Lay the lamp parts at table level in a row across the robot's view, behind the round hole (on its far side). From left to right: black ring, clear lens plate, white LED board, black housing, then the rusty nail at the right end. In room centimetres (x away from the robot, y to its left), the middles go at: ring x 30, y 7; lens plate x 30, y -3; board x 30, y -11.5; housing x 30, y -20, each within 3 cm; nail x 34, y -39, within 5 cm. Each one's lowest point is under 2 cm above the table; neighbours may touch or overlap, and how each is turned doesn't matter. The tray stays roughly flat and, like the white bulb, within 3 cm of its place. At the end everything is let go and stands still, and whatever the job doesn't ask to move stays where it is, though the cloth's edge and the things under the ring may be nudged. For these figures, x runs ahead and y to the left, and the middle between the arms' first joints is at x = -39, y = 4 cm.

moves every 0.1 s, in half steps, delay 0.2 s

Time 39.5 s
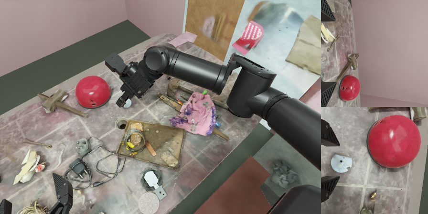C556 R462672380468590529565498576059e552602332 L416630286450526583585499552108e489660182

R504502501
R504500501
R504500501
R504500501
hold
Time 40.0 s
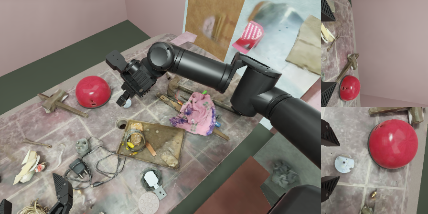C556 R462671379468590529564499576059e554602332 L416630286450526583585499552108e489660182

hold
hold
hold
R508502481500502500533
R513502463501504498533
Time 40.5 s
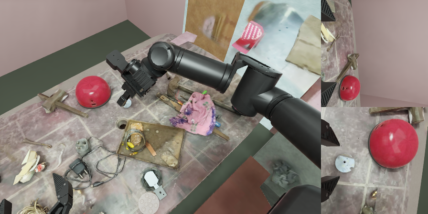C556 R462672379468590529565499576059e556603333 L416630286450526583585499552108e489660182

R515506442500504500526
R517504432500506500510
R522506428500506500500
R521506427500504500500
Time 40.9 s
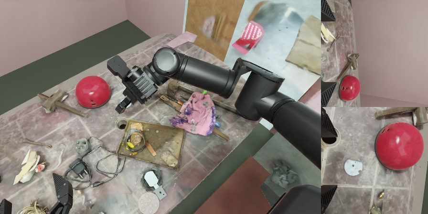C556 R466671368471590532568497573092e561610332 L416630286450526583585499552108e489660182

R519506429501504498500
R519506429501506498500
R521506427500506500500
R521506427500504500500
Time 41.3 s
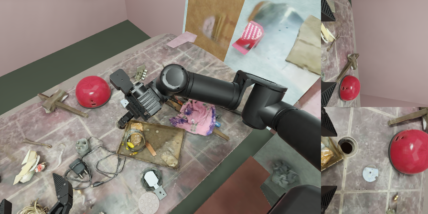C556 R470672356473590534571495570092e566618330 L416630286450526583585499552108e489660182

R521506427500504500500
R521506427500506500500
R522506428501506498500
R522506425501504498500e516470523
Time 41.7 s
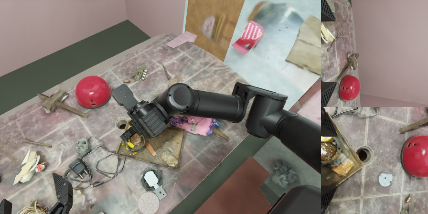C556 R475672342475590536574494567092e570622328 L416630286450526583585499552108e489660182

R521504430503504499500
R522500435504504498500
R523502431504504498500e483424536
R524500436507504497500
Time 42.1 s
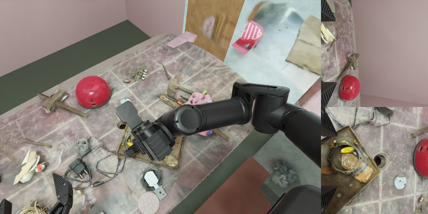C556 R479674327477590536577494563092e571617331 L416630286450526583585499552108e489660182

R524500436505502496500
R522500432504502498500
R511498459
R510498463503500499500e458452501
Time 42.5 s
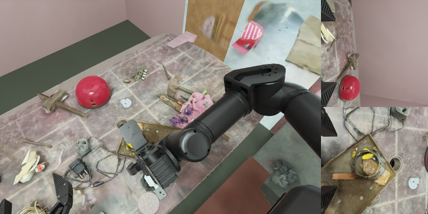C556 R484674313480590539580492560092e564603336 L416630286450526583585499552108e489660182

R511500462e452448496
R510498456503500499500
R506498477
R505500479e468472490
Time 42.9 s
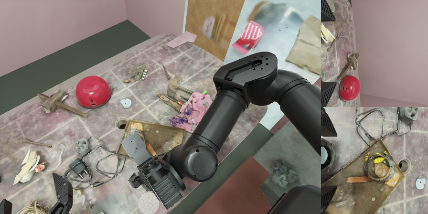C556 R486674307481589540581491558092e557595335 L416630286450526583585499552108e489660182

R506500480503502499500e463466490
R505498479
R503500481
R503500485e473476489
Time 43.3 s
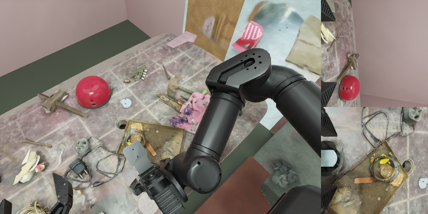C556 R488674302482589542581490557092e552591334 L416630286450526583585499552108e489660182

R503500485500502500500e470468487
R502498487
R501500484
R501500491e482482490
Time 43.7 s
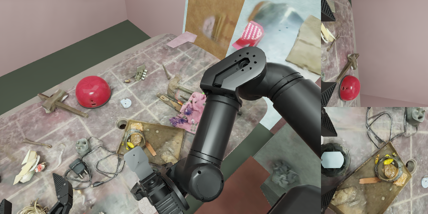C556 R489674300483589542582490556092e547588332 L416630286450526583585499552108e489660182

R501502496e486482493
R497498501
hold
hold
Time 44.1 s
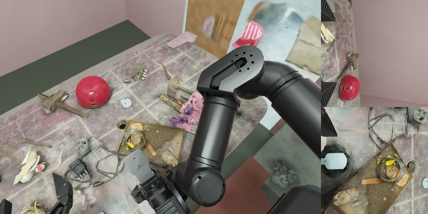C556 R489674298483589542582490556092e545586331 L416630286450526583585499552108e489660182

hold
R498518506
R498532511
R502528511e486490493
R500524507e481482489
R496518509
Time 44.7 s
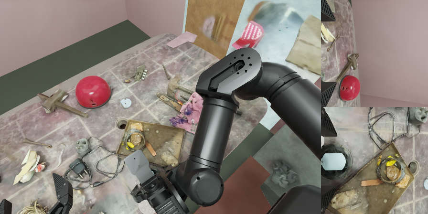C556 R489679300482589541582490556092e544586330 L416630286450526583585499552108e489660182

R499520509
R499512504
R499512502e488490492
R498514503e487490491
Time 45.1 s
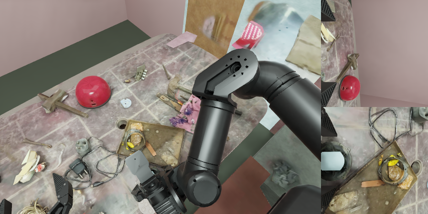C556 R488682301482589541582490556092e542585329 L416630286450526583585499552108e489660182

R497512508
R498514506
R499514504
R501508503
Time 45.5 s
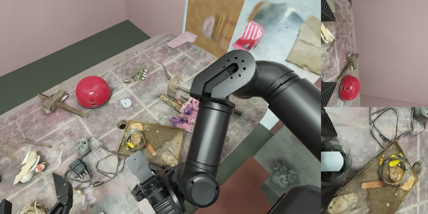C556 R488684302482589542582490556092e541584328 L416630286450526583585499552108e489660182

hold
hold
hold
R500502500500500500464
R500502500500500500464
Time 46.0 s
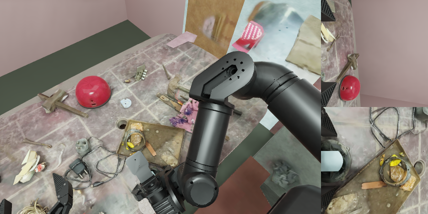C556 R488685302482589542582490556092e541585328 L416630286450526583585499552108e489660182

R500500500500500500470
R500500500500500500478
R500500500500500500478
R500500500500500500478
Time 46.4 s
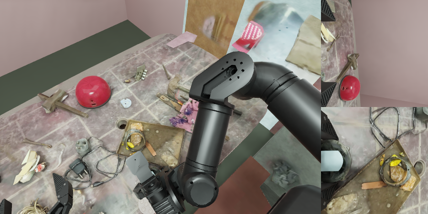C556 R488686302482589542582490556079e541585328 L416630286450526583585499552108e489660182

R498490503
R498480506
R495466511
R497460512
R495458514
R495460514
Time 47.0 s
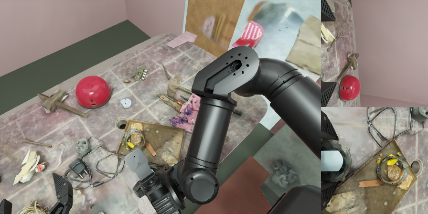C556 R488680303483589542582490557079e543581330 L416630286450526583585499552108e489660182

R496474509e503470499
R497488505e495480497
R499496502
hold
